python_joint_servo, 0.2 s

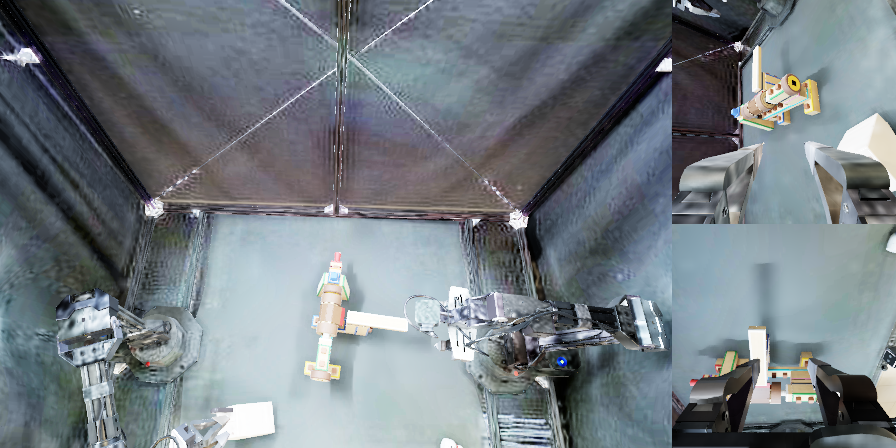R joints -2 -37 25 1 82 3, -1 -241 273, -1 30 -95, -100 6 3, 47. L joints -71 0 14 54 100 -47, -211 218 261, 54 -67 -51, -61 11 -79, 36. Camera -220 6 1246, 44 0 -90, 3 -100 2
right.servo_j([-0.028, -0.639, 0.443, 0.013, 1.440, 0.052])
right.gripper.move(0.047)
left.servo_j([-1.246, 0.000, 0.237, 0.943, 1.747, -0.821])
left.gripper.move(0.036)

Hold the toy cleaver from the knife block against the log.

right.servo_j([-0.035, -0.682, 0.499, 0.015, 1.433, -0.024])
right.gripper.move(0.048)
left.servo_j([-1.348, -0.139, 0.391, 0.922, 1.685, -1.156])
